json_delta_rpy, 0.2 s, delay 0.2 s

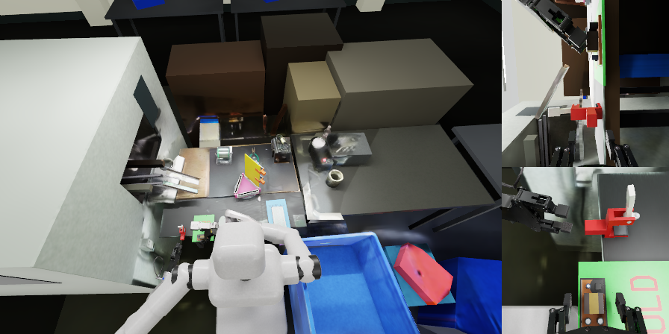R 254 247 41, 0 67 -74, 100 0 0, 57. L 204 383 24, 97 -25 0, 0 0 -100, 40. Camera -110 -30 1330, 53 -2 -85, -6 -100 -2

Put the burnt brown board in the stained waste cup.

{"right": {"position": {"x": 0.8, "y": 0.1, "z": -5.6}, "rotation": {"roll": 0.0, "pitch": -0.2, "yaw": 0.0}, "grip": 0.83}}
